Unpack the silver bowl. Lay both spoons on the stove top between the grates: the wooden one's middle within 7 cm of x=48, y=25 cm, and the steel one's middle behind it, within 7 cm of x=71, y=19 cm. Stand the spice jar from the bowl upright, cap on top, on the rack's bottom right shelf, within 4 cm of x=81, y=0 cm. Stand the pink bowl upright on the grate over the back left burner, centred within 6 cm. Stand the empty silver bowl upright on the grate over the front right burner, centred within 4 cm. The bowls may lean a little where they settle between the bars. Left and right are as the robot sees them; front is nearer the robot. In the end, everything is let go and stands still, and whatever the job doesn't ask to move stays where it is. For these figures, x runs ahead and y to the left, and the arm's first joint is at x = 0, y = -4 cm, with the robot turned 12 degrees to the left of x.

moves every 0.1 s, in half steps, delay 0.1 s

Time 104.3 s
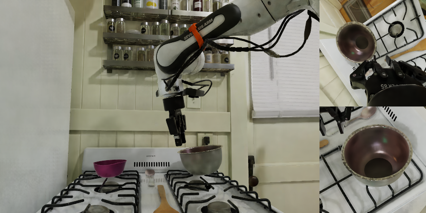C495 R520516434518598505461512409040e593431347

R559498492506498491500
R557498494506500491500
R556500496506500491500
R554500495506500493500
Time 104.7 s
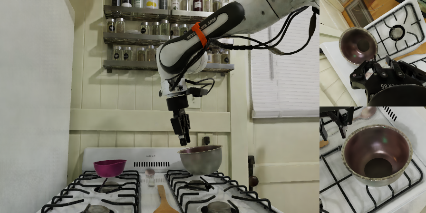C495 R523516433520598506462513409040e594430345

R552500495506500493500
R550500494506500493500
R544500495506500493500
R538500496505500495500
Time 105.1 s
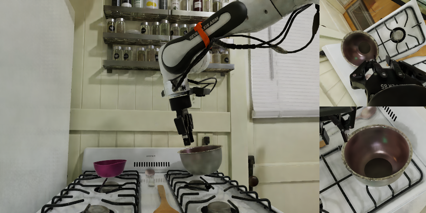C495 R526516433522597506462514409040e595429344

R534500495505500495500
R534502495505500495500
R533502497505500495500
R531502497505500497500
R526502495
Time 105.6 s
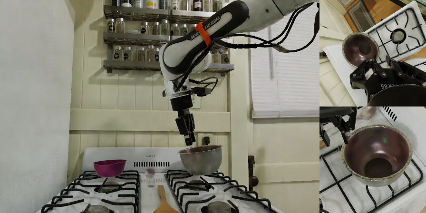C495 R529516433523597507462516409040e595428343

R517502498
R506502499
R500504502
R495504503
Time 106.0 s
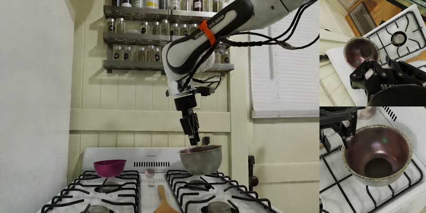C495 R531516432524597508462517409040e597427341

R495502505
R495502505
R497500505
R497500503
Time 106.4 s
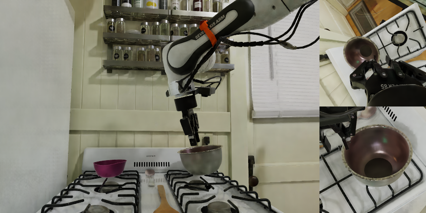C495 R531516433523597509462517409040e597427341

R497500503
R495500503
R495500503
R495500503
R495500503
R495500503
R495500503
R496500501
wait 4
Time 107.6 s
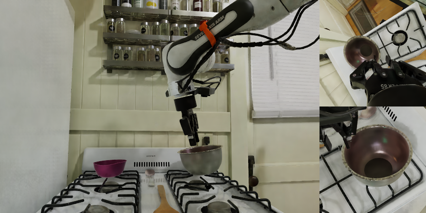C495 R531516433523597509462517409040e597428341

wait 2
R498520502
R495540505
R496554507
R500558508
R505554507
